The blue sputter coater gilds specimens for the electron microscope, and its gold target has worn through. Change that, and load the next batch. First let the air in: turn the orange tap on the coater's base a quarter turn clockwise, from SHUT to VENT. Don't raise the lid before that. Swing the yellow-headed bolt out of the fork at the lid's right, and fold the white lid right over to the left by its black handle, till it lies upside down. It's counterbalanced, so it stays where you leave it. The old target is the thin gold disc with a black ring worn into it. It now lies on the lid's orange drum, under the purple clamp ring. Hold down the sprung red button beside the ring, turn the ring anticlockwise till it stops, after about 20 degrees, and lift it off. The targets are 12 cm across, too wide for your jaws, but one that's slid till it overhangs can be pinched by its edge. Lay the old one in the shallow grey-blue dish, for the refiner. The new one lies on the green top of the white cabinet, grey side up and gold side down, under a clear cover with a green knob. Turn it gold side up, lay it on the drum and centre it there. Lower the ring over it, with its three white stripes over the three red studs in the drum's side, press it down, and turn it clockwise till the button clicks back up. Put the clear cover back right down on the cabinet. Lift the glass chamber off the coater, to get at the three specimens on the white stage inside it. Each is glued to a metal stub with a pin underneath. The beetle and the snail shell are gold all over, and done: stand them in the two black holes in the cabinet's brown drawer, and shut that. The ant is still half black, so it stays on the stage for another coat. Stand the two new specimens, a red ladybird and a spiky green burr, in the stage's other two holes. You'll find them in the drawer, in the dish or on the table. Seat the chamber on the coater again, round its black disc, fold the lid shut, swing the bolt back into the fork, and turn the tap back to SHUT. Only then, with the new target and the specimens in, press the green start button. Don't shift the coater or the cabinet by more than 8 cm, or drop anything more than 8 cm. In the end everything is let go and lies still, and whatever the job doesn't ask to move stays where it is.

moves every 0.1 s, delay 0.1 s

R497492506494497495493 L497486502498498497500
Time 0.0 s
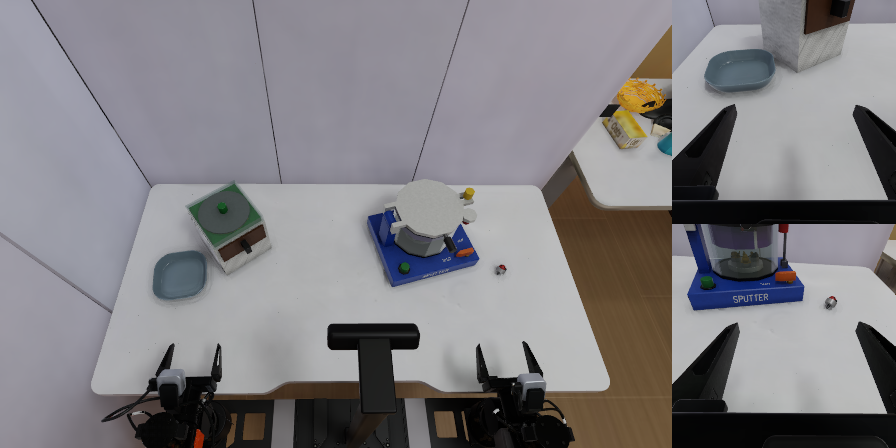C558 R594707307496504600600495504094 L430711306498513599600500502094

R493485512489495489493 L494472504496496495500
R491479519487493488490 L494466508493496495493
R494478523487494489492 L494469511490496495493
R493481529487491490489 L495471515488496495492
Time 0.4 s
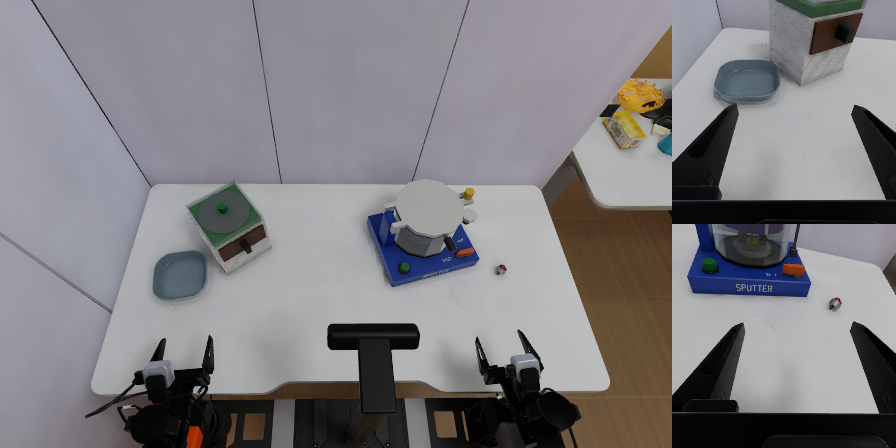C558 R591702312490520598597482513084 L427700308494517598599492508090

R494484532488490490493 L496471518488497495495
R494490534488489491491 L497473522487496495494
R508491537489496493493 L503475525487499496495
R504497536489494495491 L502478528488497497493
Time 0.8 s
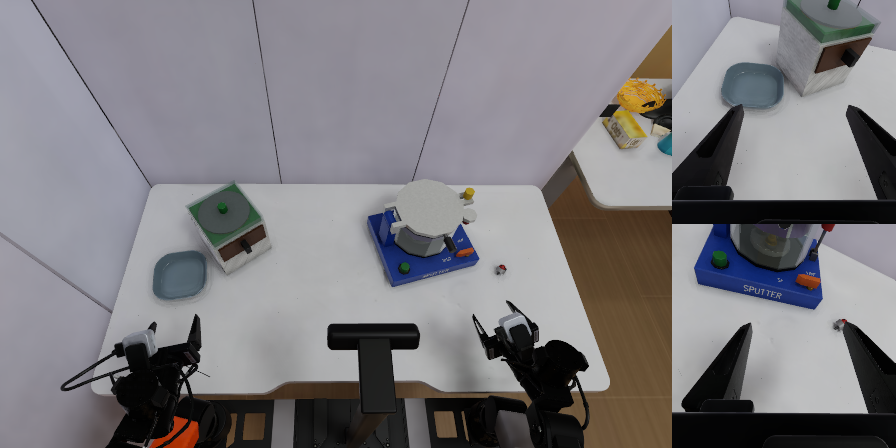C558 R588697324480537591590471531072 L425687314489530595597484516082

R501499536491492495494 L500480530488496497495
R501503536492491496492 L491483532488490498494
R502506536492492497494 L489485535488488499500
R505509535493493497492 L503490538488496498494
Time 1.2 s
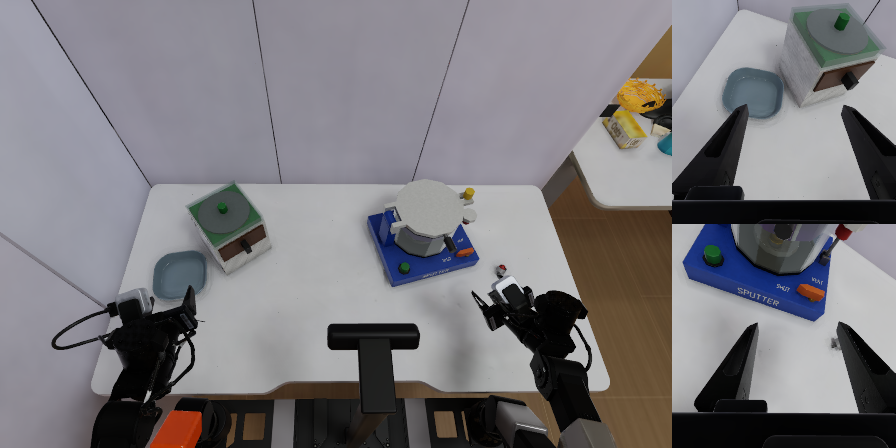C558 R588697338473550582583469546062 L424677324483542589595481526074

R505510535493492497494 L505492539489496498495
R507513534494493498493 L504495539489494499493
R507515533494493499495 L506497540489495500495
R508518531495493499493 L508502541489495501494
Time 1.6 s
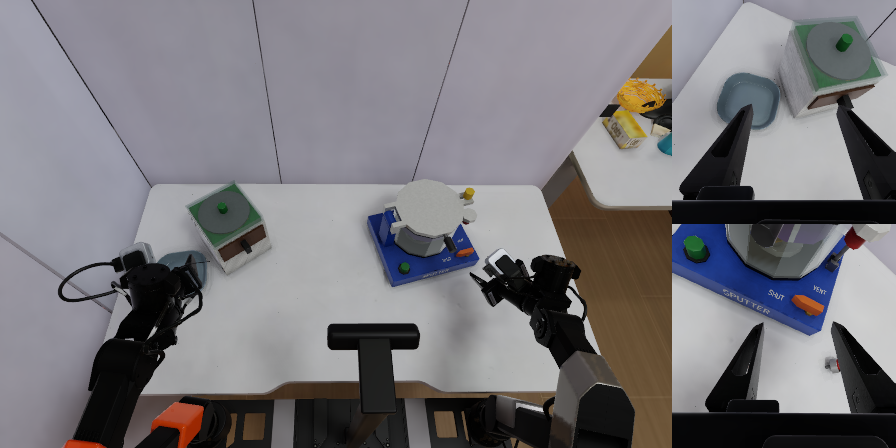C558 R589702352466558574576471558053 L425672337479553582591481536067

R508518530495494500495 L508505541490495501500
R509521528495494500494 L510509541490496501494
R509522528496494500495 L510510540491495502500
R510524526496495501493 L511513539491495502494
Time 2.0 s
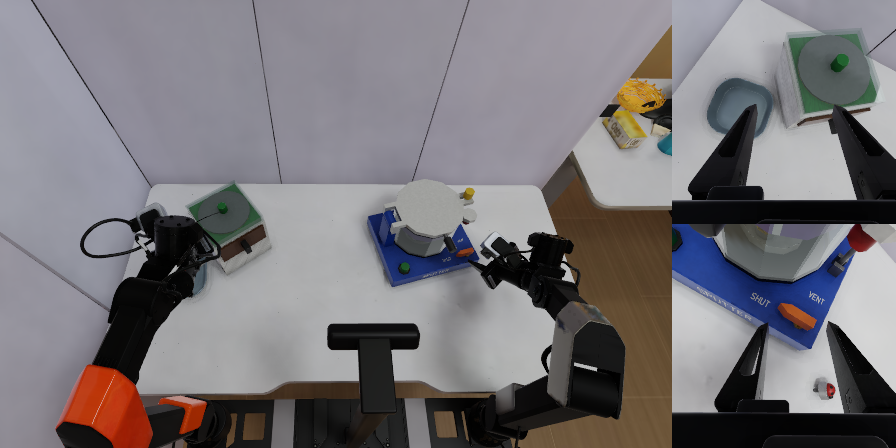C558 R591710363459563566569474568046 L427671351473561575588484545060

R509525525497494501495 L513516539491495502500
R507515515498489498500 L513519538491495503494
R504506506499485496500 L514522537491496503500
R503498503500491498500 L510518524494498502500
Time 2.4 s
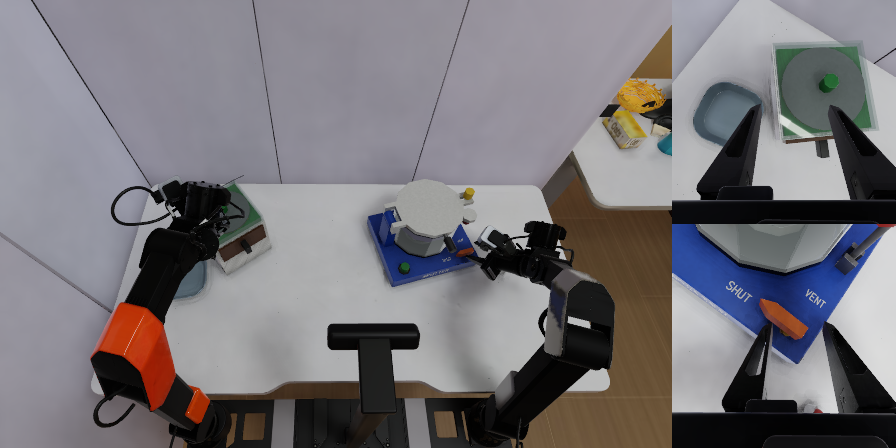C558 R593719370451567556558476578040 L431674365466566567584489553053

R503497503500492498500 L508518520495498503500
R501498501500489496500 L507515518496497503500
R502499502499490497500 L509514519496498502500
R502498502500495498500 L506513512496499502500
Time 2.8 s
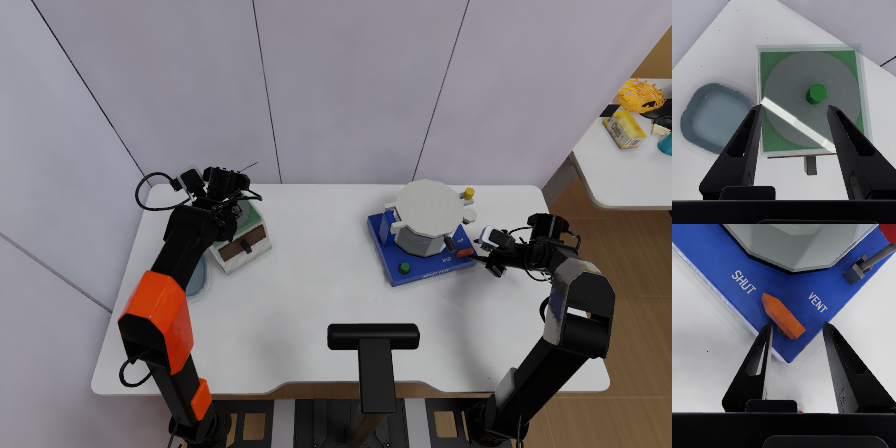C558 R593719370446569548544474586040 L434679373462569562582493557052

R502498501500496499500 L505512510497499502493
R501498500500494498500 L504509508498498502493
R502498501500495498500 L504508508
R502498501500496499500 L504508507498499502500
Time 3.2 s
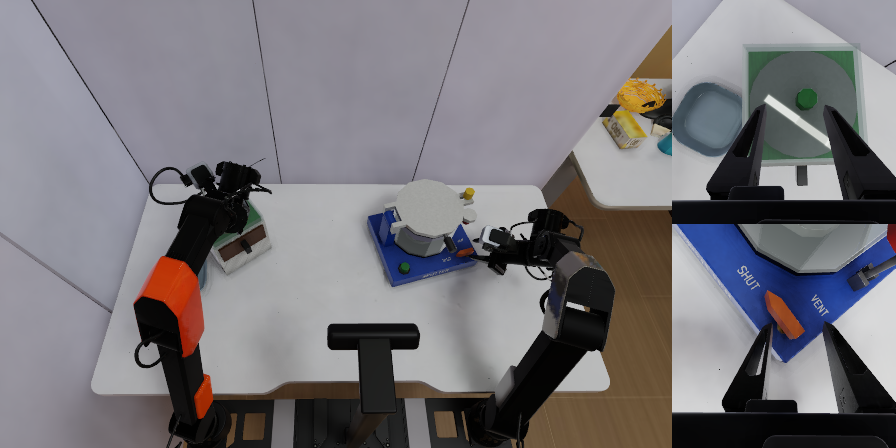C558 R593719370444570544536473589040 L435683377460570559580496559046

R502498501500497499500 L503507506
R502499501501497499500 L503506506498500501500
R501499500501497499500 L503506505498499501500
R501499500500497499500 L503505506
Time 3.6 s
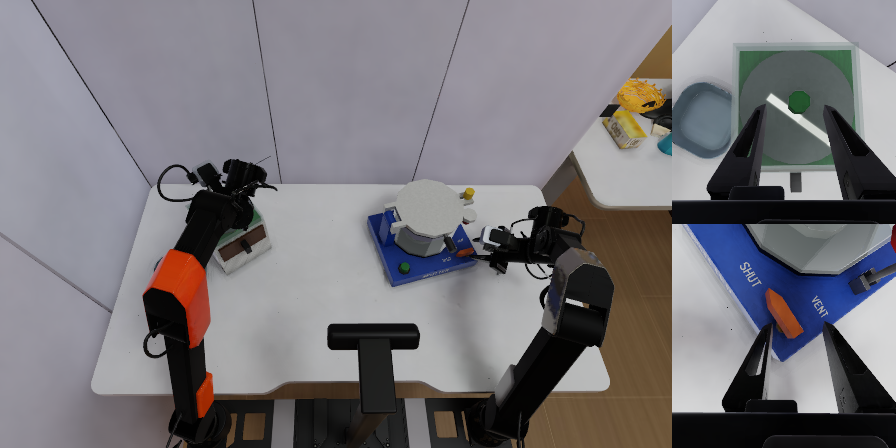C558 R593719370443571541530472591040 L436685379459571557580498560046

R502498501 L502505504
R501498501500492497500 L501503501
R501499500500484495500
R502499501499482494500
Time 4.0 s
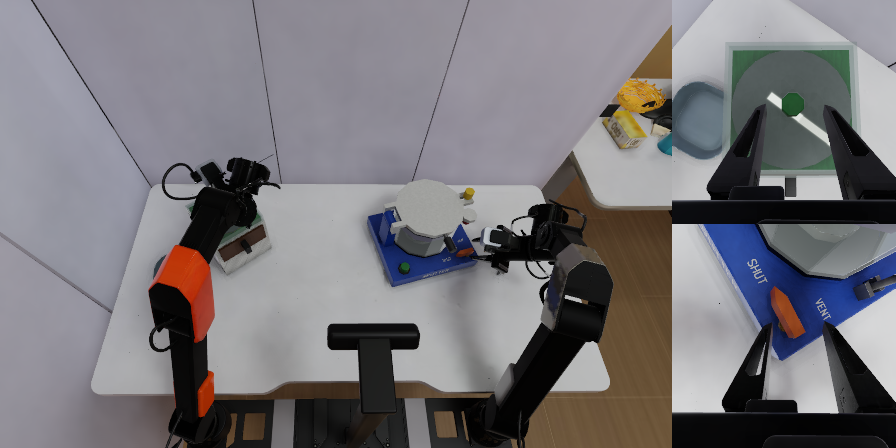C558 R593718370441573534519471594040 L437686381458571556579498561046

R502499502499483494500
R501498502500483494500
R501499501500482494500
R501499502500490496500
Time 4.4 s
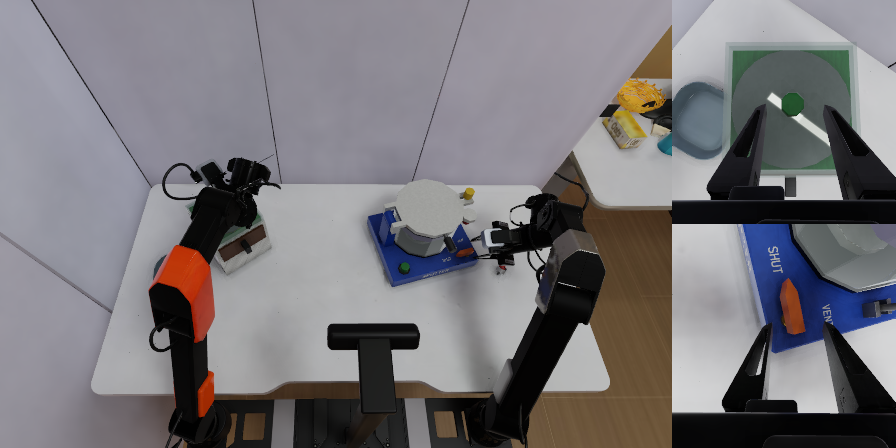C558 R594719369440578518491471595040 L437686381458571557579499561046

R501499503
R500498501
R500498500
R500498500
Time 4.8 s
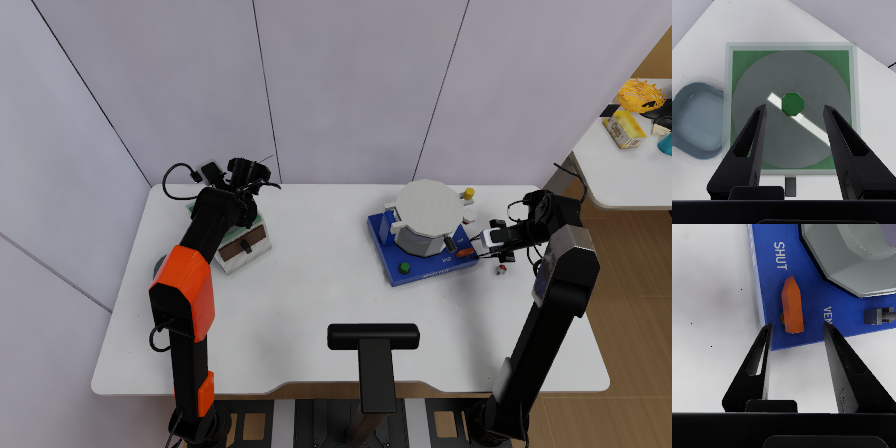C558 R594719370441580515485471595040 L437686381458571557579499561046

R500498500
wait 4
R497504499500493501491 L497503503505500505491
R493508498500486501491 L494507506510500509491
R492512500499491500491 L496510501507501506493
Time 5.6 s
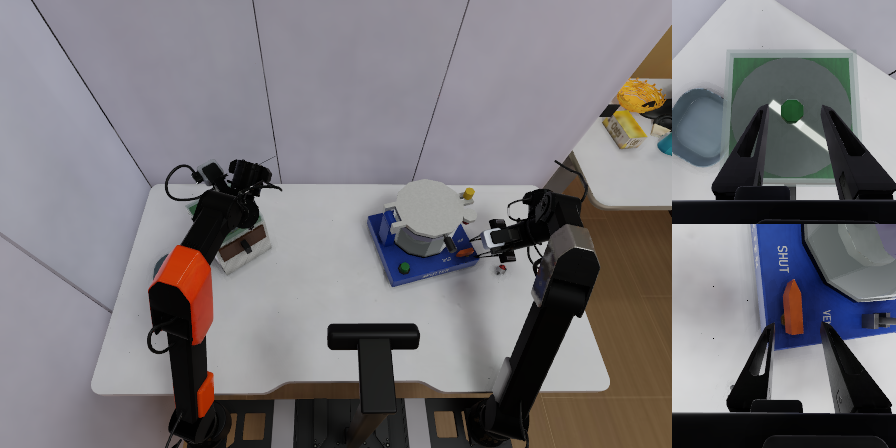C558 R593719369440579512479470593035 L436687382454566560579500561040

R492513502498497500495 L497508498503501501500
R495506501 L498505500
R498503500 L498507501
R500502500500500500478 L498506500
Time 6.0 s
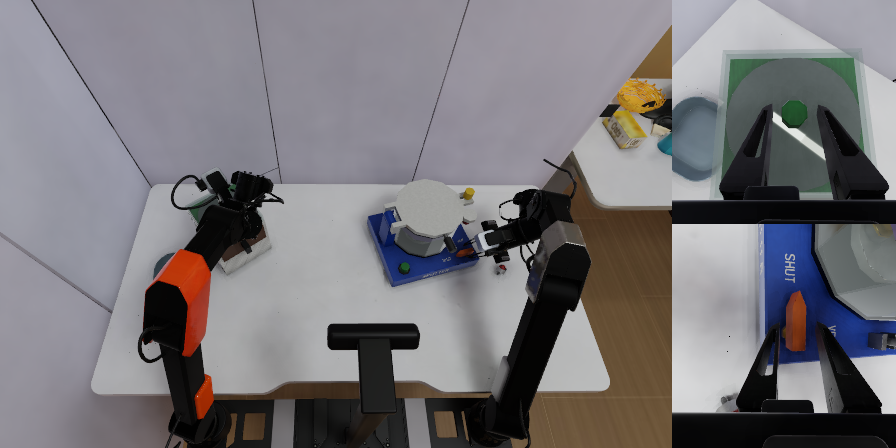C558 R590722370440580507473471592029 L436691383452561563580500560036

R501502500500500500478 L499503500
R501502500500500500489
R500502501501500501493
R500501501500500501493
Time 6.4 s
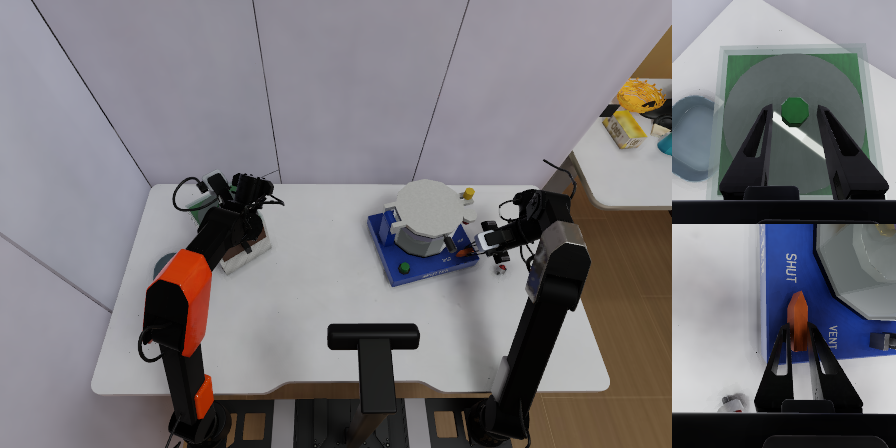C558 R590722369440580507473472592014 L436692382452562563580500560036

R500501500500500500493
R500502500496507502490 L499499500500500500465
R500501501493514504490 L499499500500500500465
R500501501492516504490 L500500500500500500480
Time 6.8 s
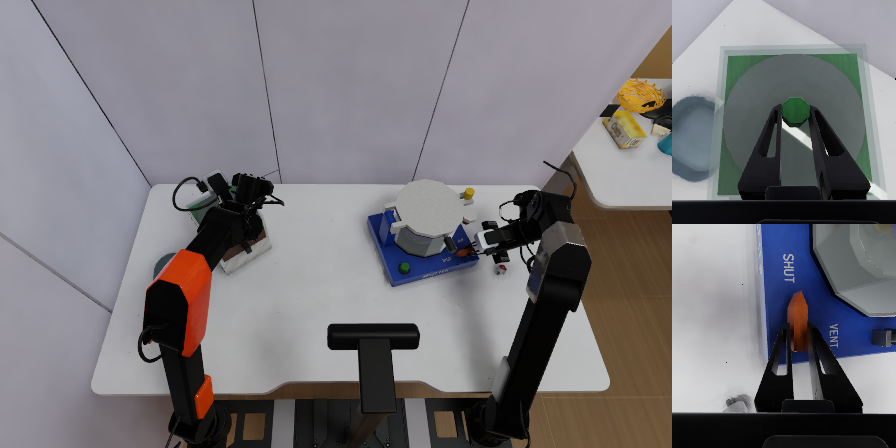C558 R590722369439579508480475595013 L436692382452562563580500560021

R500501500492516504490 L500500500500500500481
R500501500493516504490 L500494500500500500481
R500501500493516504490 L500488500500500500481
R500501500494517504490 L500483501
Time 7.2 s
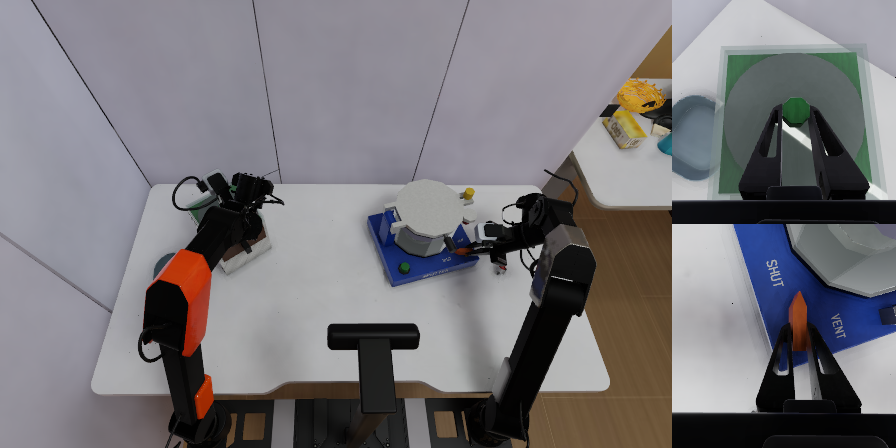C558 R590722370437577514505486599012 L436691382453563562580501560020

R500501500495517504490 L500480501
R501501499496517504490 L500471501
R501501499496518504490 L500463501
R500501499497518503490 L502467494503499500490
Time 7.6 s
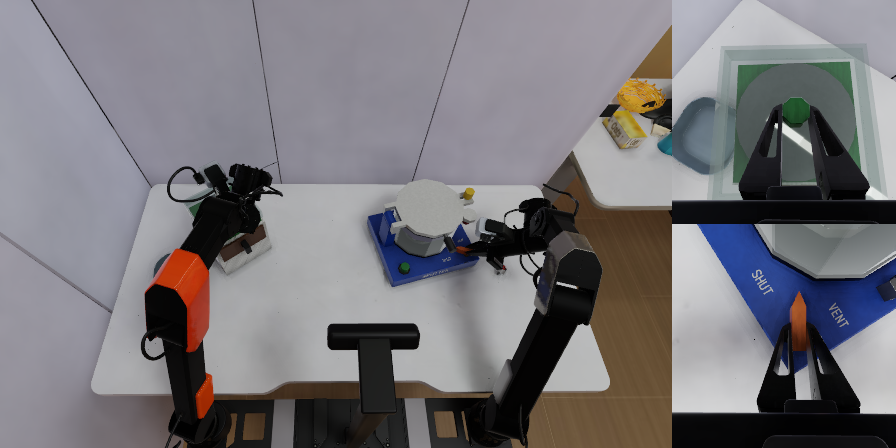C558 R590722370438574525531494595011 L436684382453563561580502560020

R500501499498518503490 L504477484
R500501499499518503490 L505489473
R500501499500518502490 L507491467
R500501499500517501490 L507491462
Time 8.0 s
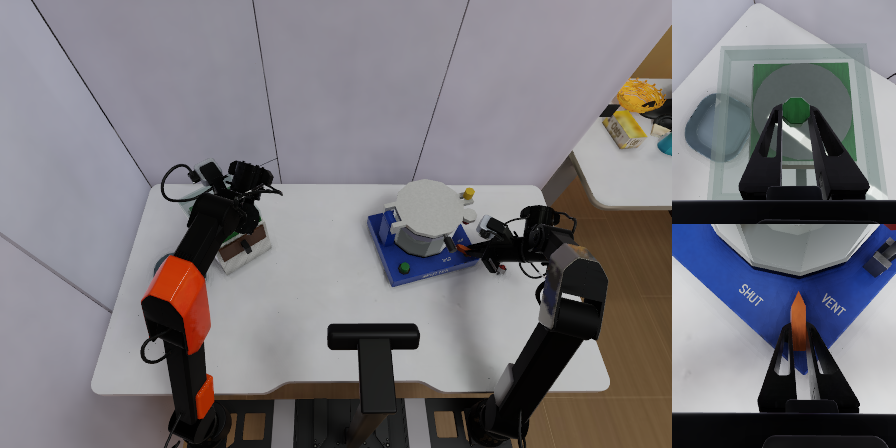C558 R591722371443572539556500583011 L437678375452563560579503561020

R500501499500517501490 L507491462503501499490
R500501499501518501490 L506491462503501499490
R500501499501519501490 L506492461
R500501499501519501490 L506495462
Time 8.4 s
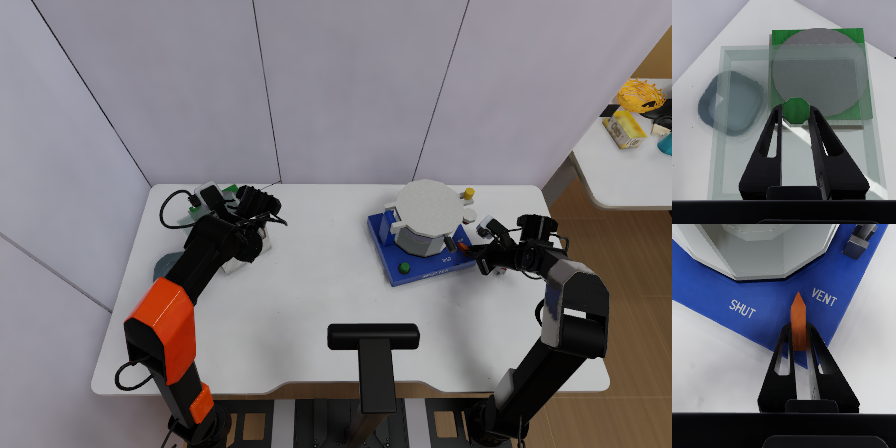C558 R591722371453571553575501566011 L440678361452563561579502561020

R500501499501518501490 L506498463
R500501498501518500490 L504503464
R501501498501519500490 L503507466
R500501498502518500490 L500514469
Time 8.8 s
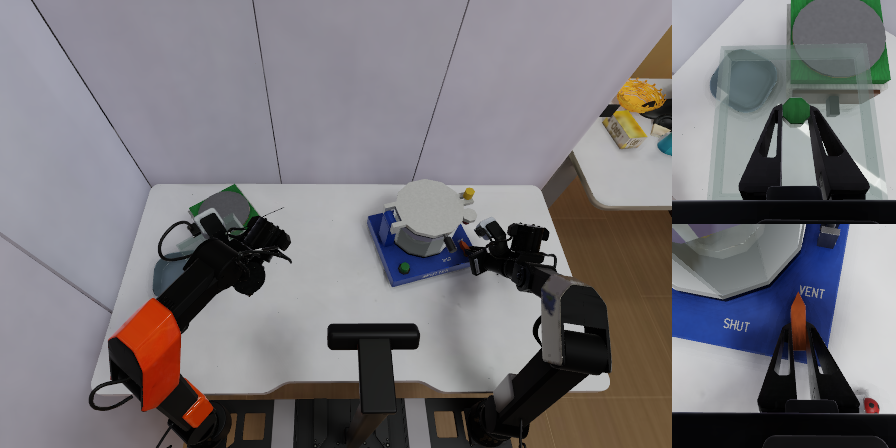C558 R591722371469570565590500543011 L442680347452563561579501562020

R500501498502518500490 L498518472
R499502498501510500490 L496522476
R499502498 L495525479
R500502498 L494526481
